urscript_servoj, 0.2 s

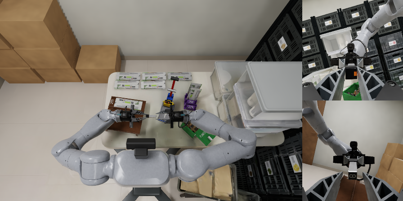R joints -5 -17 -32 -105 69 -49 47, 306 -79 279, 0 100 7, 97 -2 26, 30. L joints 64 -37 -36 -100 -55 -32 -54, 308 -8 277, -8 -97 22, -97 3 -26, 18. Camera -91 -32 1212, 48 -1 -88, -1 -100 1
servoj([-0.0922, -0.3025, -0.5630, -1.8336, 1.1960, -0.8589, 0.8136]) # right
rq_move(163) # right
servoj([1.1159, -0.6442, -0.6364, -1.7485, -0.9558, -0.5615, -0.9510]) # left
rq_move(200) # left

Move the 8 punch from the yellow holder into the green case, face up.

servoj([-0.1239, -0.3079, -0.5224, -1.8398, 1.1815, -0.8445, 0.8010]) # right
rq_move(255) # left
